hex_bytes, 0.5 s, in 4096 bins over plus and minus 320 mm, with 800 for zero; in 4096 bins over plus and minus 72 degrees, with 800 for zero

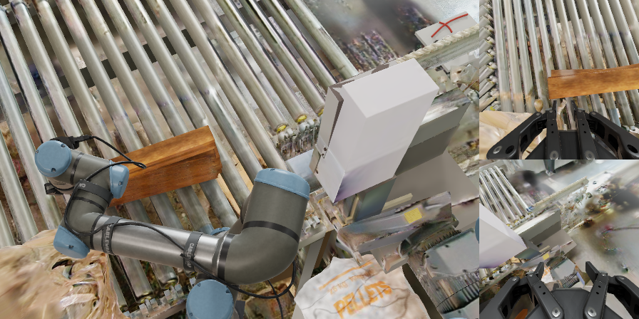R 651 1225 663, 9 87 48, 99 -1 -16, 87. L -419 1356 683, -8 96 27, 96 0 29, 32. Camera 1640, 0 87 49, 100 0 0

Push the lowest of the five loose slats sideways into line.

80080080080080080000D7B3802888800800800A25
